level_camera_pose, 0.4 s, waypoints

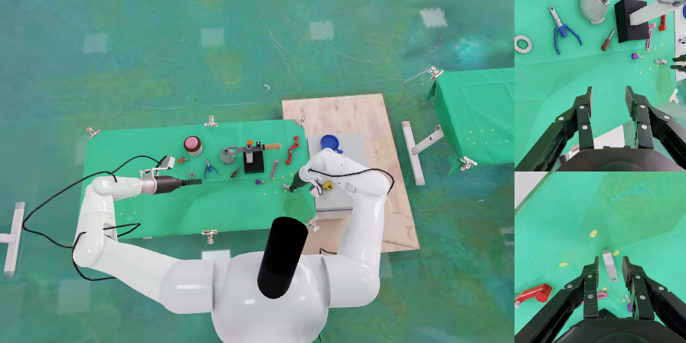R 175 1354 348, -15 99 1, -59 -8 -81, 30. L -270 1197 330, 54 80 28, 84 -54 -7, 43. Camera 1415, 0 95 30, 100 0 0
R544839337485599501441492419030 L433799332554580528584446493043

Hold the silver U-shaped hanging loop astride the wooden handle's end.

R543840337491600502468499405029 L433799333555579528583445492042
